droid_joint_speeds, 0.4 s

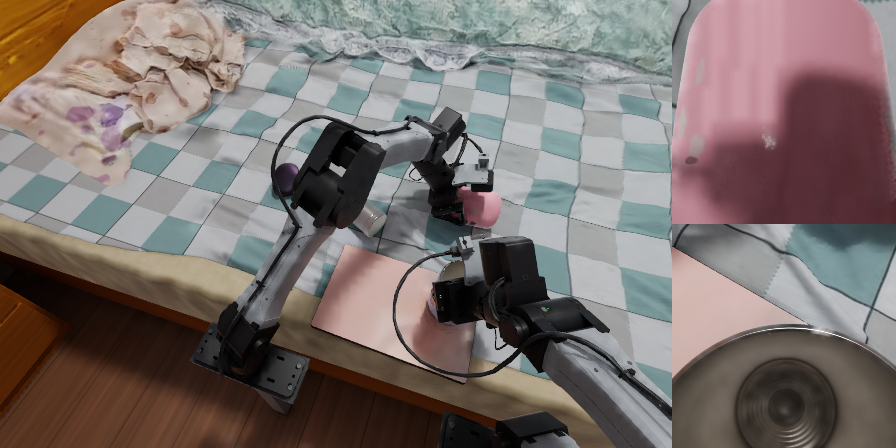R joints 31 57 31 -29 0 0, 225 -94 89, 50 30 -82, 51 -86 0, 85. L joints -24 140 114 -42 34 54, 464 -76 38, 6 -63 -77, -100 -10 0, 84. Camera -113 8 699, 54 21 -82, 35 -94 -1

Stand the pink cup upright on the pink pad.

[0.00, -0.02, 0.16, -0.20, 0.00, 0.00, 0.00, 0.00, -0.07, 0.12, -0.18, 0.00, 0.00, 0.56]
